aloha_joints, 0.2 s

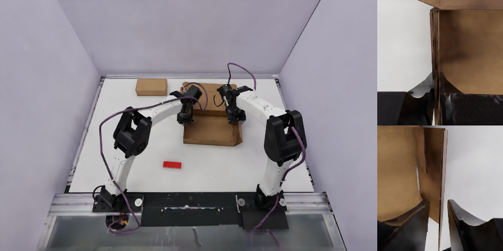R joints 20 110 84 -55 27 15, 363 -240 97, 29 -38 -88, -4 -92 38, 25. L joints -39 129 104 -47 -11 -32, 386 22 44, 34 -3 -94, -7 -100 1, 7. Camera -108 13 853, 51 -1 -86, 0 -100 1
[-0.678, 2.253, 1.810, -0.823, -0.185, -0.566, 0.07, 0.350, 1.921, 1.473, -0.958, 0.470, 0.262, 0.27]

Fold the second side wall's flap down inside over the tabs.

[-0.677, 2.259, 1.807, -0.831, -0.188, -0.572, 0.00, 0.382, 1.929, 1.537, -0.998, 0.431, 0.324, 0.37]
